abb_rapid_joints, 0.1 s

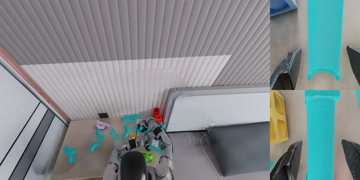R joints -70 -32 53 40 13 32 64, 371 -83 65, 11 42 -90, 97 -26 0, 54. L joints -75 -1 -75 29 -11 43 -58, 229 -130 20, -15 -33 -93, -91 40 1, 59. Camera -47 -11 1051, 66 -4 -75, -10 -99 -3
T_ROB_R: MoveAbsJ [-69.9,-32.1,52.5,40.4,13.3,32.0,64.3], vmax, fine, tool0;
T_ROB_R: g_MoveTo 53.8;
T_ROB_L: MoveAbsJ [-75.4,-0.9,-75.4,29.1,-11.4,42.9,-58.5], vmax, fine, tool0;
T_ROB_L: g_MoveTo 59.4;

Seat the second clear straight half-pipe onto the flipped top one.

T_ROB_R: g_MoveTo 50.5;
T_ROB_L: MoveAbsJ [-75.5,-0.9,-75.5,29.2,-11.4,43.0,-58.5], vmax, fine, tool0;
T_ROB_L: g_MoveTo 60.4;
